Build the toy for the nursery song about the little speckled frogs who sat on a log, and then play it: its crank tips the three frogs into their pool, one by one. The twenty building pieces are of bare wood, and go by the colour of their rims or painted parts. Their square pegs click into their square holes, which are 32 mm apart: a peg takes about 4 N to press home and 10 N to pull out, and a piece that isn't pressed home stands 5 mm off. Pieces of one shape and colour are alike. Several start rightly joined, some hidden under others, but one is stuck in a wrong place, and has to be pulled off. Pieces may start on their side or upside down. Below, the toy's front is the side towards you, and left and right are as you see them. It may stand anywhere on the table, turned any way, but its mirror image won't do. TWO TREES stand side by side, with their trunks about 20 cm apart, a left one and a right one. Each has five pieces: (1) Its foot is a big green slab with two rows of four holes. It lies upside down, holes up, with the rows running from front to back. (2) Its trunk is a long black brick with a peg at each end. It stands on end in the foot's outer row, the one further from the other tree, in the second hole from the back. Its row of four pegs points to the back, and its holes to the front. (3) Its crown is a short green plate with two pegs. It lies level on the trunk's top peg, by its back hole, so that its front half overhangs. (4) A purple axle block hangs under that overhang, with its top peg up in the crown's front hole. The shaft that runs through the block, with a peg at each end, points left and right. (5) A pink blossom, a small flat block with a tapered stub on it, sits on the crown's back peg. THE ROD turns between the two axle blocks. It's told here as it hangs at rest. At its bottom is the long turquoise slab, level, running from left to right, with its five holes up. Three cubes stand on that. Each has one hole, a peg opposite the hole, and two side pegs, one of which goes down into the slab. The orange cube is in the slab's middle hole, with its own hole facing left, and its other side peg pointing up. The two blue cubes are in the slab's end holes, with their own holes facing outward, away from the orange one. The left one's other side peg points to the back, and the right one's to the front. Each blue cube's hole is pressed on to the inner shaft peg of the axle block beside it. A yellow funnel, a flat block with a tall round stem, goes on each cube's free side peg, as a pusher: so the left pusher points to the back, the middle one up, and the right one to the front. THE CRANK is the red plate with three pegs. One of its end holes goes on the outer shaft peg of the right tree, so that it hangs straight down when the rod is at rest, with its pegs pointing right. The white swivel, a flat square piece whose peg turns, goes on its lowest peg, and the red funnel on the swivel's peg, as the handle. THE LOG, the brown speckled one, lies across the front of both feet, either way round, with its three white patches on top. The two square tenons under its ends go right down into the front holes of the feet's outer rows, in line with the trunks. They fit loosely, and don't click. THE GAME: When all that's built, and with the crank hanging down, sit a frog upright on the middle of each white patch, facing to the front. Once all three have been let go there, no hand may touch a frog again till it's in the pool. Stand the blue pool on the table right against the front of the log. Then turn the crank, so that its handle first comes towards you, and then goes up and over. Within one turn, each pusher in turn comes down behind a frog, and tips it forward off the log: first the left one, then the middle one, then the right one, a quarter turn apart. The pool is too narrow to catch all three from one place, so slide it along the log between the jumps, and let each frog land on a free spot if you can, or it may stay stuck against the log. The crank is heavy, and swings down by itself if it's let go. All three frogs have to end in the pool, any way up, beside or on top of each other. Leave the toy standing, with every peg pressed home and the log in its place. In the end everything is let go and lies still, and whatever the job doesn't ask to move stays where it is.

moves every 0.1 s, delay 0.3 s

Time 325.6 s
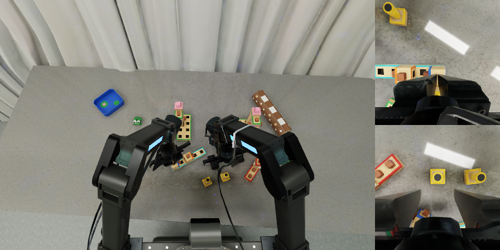C564 R532714304508596474403501474053 L481717310510598483412501452002

L494512498500501504500
L500500500500500500500
L500500500
L499502499
L500502499
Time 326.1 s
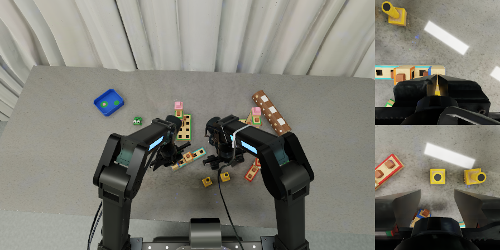C564 R532714304508596474403501474053 L481717310510598483412501452002

R501504499 L500500500
R501508498 L499498500
R501513496 L499495500
R501515496 L499491501
R500517497 L499488502
R500517497 L499488502
R500512498 L498492501
R500510499 L499495500
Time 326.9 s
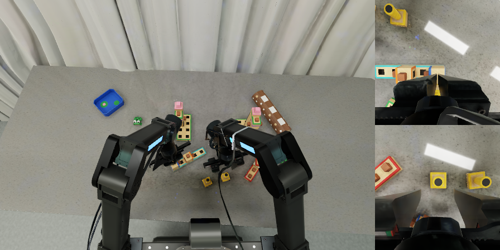C564 R532718302508596474403501474053 L481715310510598483412501452002

R499509499 L499496500
R500509498 L499495501
R500508498 L499496501
R500508498 L499498500
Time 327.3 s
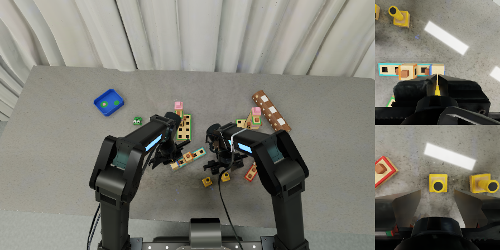C564 R532723301508596474404501474053 L481712311510598482412500452002

R500509498
R500507499
R500504499
hold
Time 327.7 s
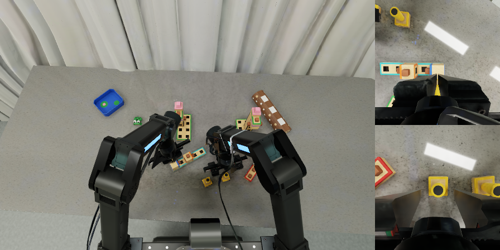C564 R533726301508596474404501473053 L481711311510598482412500452002

R500501500500500500460
R499501500500500500460
R499501500500500500461
R499500500501500500470
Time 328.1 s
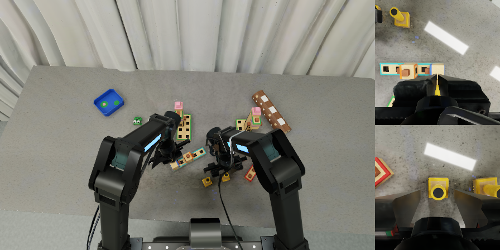C564 R533727300508596474404501473046 L481711311510598482412500452002

R500500500501500500470
R500500500500501501470
hold
hold
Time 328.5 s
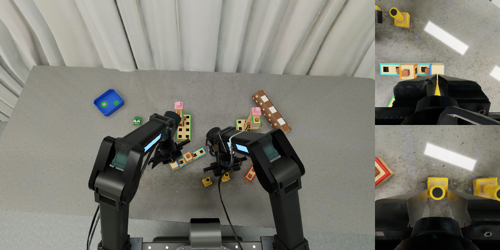C564 R533727300508596474404501473031 L481711311510598482412500452002

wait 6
R499494500 L494497499501500501500
R499487500 L488494498502501501500
R501477505500504499490 L477489495504502502500
R502471510500507499490 L470486493506502503500
R503474509500508499490 L473487494506502503500
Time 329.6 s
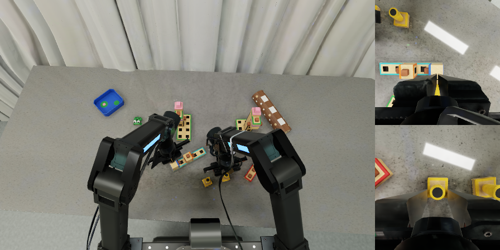C564 R532726300507596474403500474031 L480710310510598483412501453002

R505478512499510499490 L473488495507503503500
R505481518499512499490 L470487494507504504500
R506480523499514499490 L467484494508504504500
R507484522498514498490 L466484494509504505500
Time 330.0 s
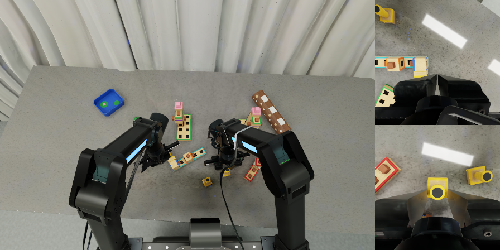C564 R532716304504596474401500484031 L468704307506599490411501455002

R506487522498514498490 L466484493510505505500
R506488522498514499490 L466484494510505505500
R505493512498509499490 L479491498506504503500
R505497514498508499490 L480491498506504503500
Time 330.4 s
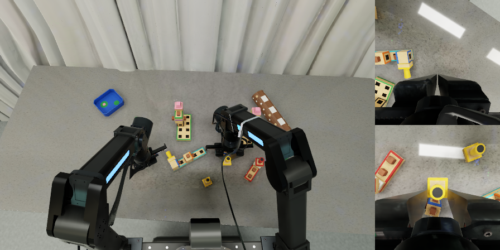C564 R533710313500596474400500500031 L457699304501600499409500458002

R505500520499510499490 L475488495508504503500
R506500527499512499490 L466483495510504504500
R506500516499508498490 L479489498507503503500
R503508504498504498490 L480490498506504503500
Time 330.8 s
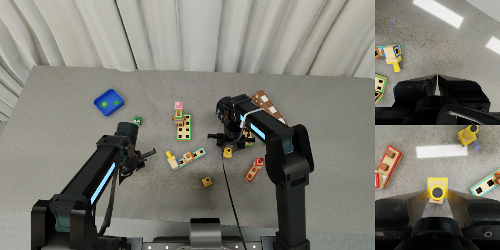C564 R534708321496596473401500513031 L447694302496600508408499462002

R501514500498502499490 L476488496507504502500
R501517502499503499490 L473485496508503503500
R501512504 L482490498506503502500
R502508502 L486492499504503501500
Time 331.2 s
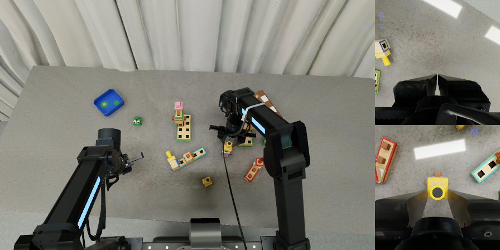C564 R535710326494596473403500523031 L437689299492598516407499464002

R502505501 L487493500504503501500
R501504501 L489493500504503501500
R502504501 L491494500504502500500
R502504500 L493495501503502500500
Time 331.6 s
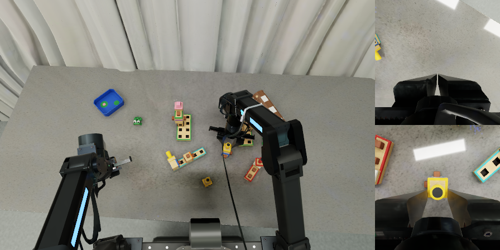C564 R535714327493596472403500525031 L429685297489597522406497466002

R502504500 L495496502503502500500
R502503500 L496496502503502499500
R501502501 L495496501
R502502500 L495495501
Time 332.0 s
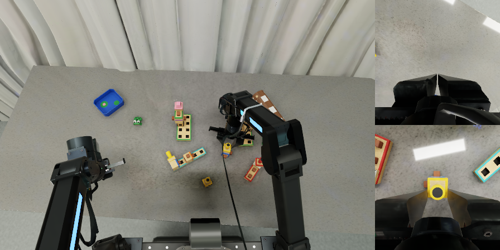C564 R535714327493596473403500526031 L425683296488596525406496467002

R502501500 L497496502502501500500
R502501501 L500497503
L501498504
L501499504
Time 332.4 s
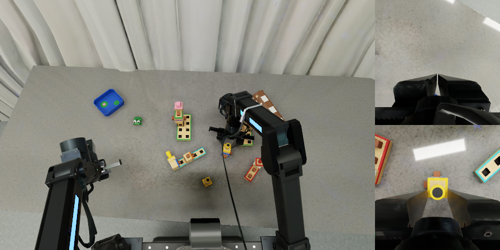C564 R535715327493596472403500526031 L422682295488596526405497468002

L501499504
L501499503
L501499504
L502499504
L502499504
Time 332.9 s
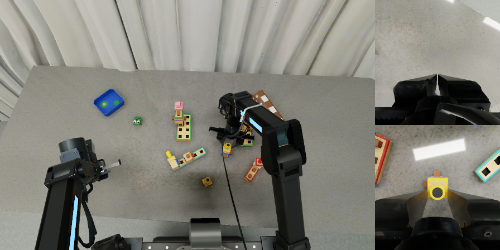C564 R535715327493596472403500526031 L422682295488596527405497468002

L501499504
L501499504
L501499504
L501499504
L501499504
L501499503
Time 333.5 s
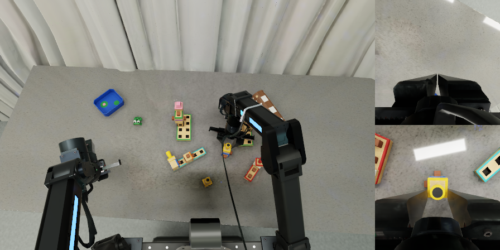C564 R536715327494596472403501526031 L422682295488596527405497468002

L501499502
hold
hold
hold
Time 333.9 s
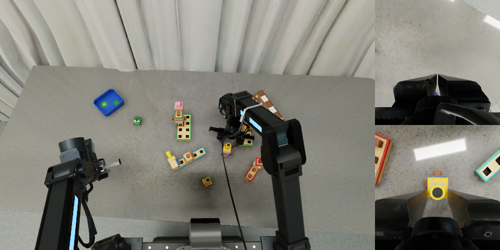C564 R536715327494596472403501526031 L422681296488595528405497468002

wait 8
R500501500
R500502499501500500490
R500504500
R500505501
R499505502
R499506501
R500507501
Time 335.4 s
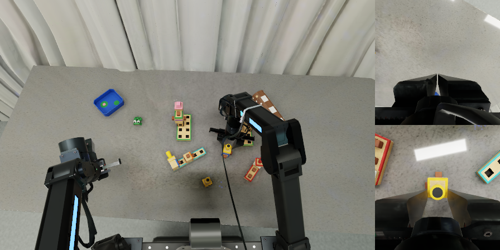C564 R536716326494596472403501525031 L422681296488595528405497468002

R500507501
R501507501
R500508501
R501508501
